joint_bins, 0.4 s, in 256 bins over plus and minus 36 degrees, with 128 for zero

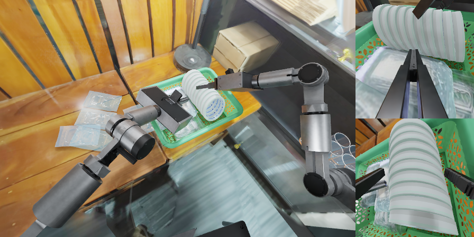R joints 146 -88 -81 -61 28 87 -4, 632 -207 82, 52 48 -71, 17 -87 -46, 92. L joints -130 -105 143 -59 -31 36 9, 606 -113 66, 46 -74 -50, -85 -53 1, 0. Camera 286 68 559, 44 -23 -87, -26 -96 12

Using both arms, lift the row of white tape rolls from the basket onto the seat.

127 128 128 129 128 127 127 255 128 126 128 133 128 125 130 0
